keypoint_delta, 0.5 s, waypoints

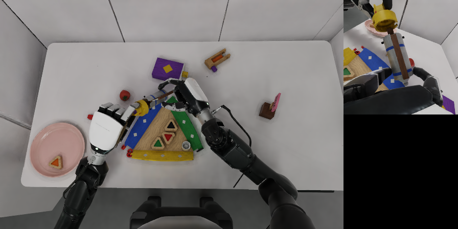R -53 723 303, -91 41 -1, -15 -30 94, 40, tips -12 124 171, -10 186 169, -14 119 104, -35 126 109, -55 129 107. L -129 655 233, 43 52 74, 37 -85 37, 29, tips 3 124 174, 1 176 171, 10 120 106, 31 124 110, 49 127 105. Camera 849, -3 95 32, 100 3 0

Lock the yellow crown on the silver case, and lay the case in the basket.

R501500499493487541505511466t500500500i500500500 L492504510491527487515477507t500499500i500500500
